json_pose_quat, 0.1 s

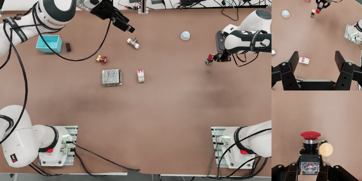R 475 -463 134, 0 8 -100, 100 -4 0, 36. L 437 67 471, 0 -70 -71, -89 -32 32, 75. Camera -44 27 1030, 33 3 -95, 0 -100 -3
{"right": {"position": [0.475, -0.463, 0.134], "rotation": [0.028, -0.720, -0.692, -0.030], "gripper": 0.036}, "left": {"position": [0.437, 0.067, 0.471], "rotation": [0.326, 0.788, -0.484, 0.198], "gripper": 0.075}}

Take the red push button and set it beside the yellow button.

{"right": {"position": [0.452, -0.507, 0.111], "rotation": [0.003, -0.712, -0.702, 0.002], "gripper": 0.000}}
